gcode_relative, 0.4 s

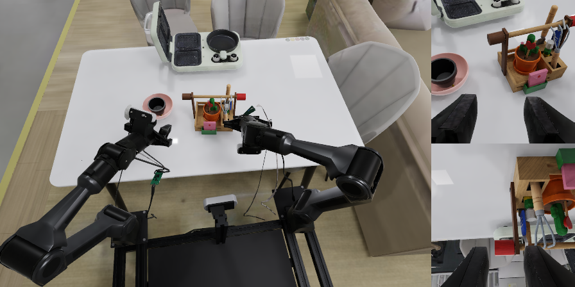R 302 -129 182, 72 -3 -69, 7 100 3, 27. L 267 155 228, 76 -38 -53, -45 -89 -1, 38. Camera -188 3 885, 50 -3 -87, -7 -100 -1

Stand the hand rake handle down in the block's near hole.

T1 G91 G1 X-0.2 Y0.0 Z0.1 A-0.1 B0.0 C0.0 S27.8
T2 G91 G1 X0.0 Y0.0 Z0.0 A0.0 B0.0 C0.0 S38.0
